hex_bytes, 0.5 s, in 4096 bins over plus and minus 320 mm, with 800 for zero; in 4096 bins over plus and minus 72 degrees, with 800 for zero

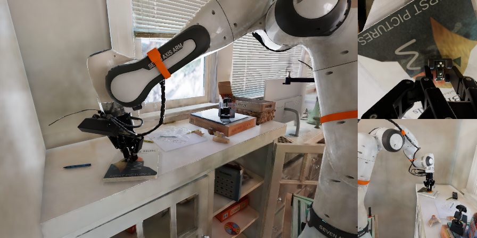R -176 299 548, 9 98 15, -90 2 43, 31. Camera 332, -1 29 96, 100 2 0

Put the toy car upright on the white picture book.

800801800800800800FFF
